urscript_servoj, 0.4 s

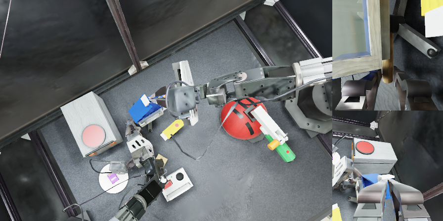R joints -26 5 19 -54 5 33, 257 21 219, 45 77 -45, 88 -30 37, 0. L joints 9 28 31 86 60 123, 258 116 39, 90 -5 -44, -44 1 -90, 16. Camera 131 52 753, 15 -8 -99, -51 -86 0
servoj([-0.4455, 0.0869, 0.3294, -0.9457, 0.0860, 0.5731]) # right
rq_move(255) # right
servoj([0.1655, 0.4862, 0.5431, 1.4986, 1.0428, 2.1487]) # left
rq_move(177) # left

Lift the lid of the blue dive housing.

servoj([-0.4017, 0.2129, -0.0163, -0.3099, 0.4488, 0.0283]) # right
rq_move(255) # left
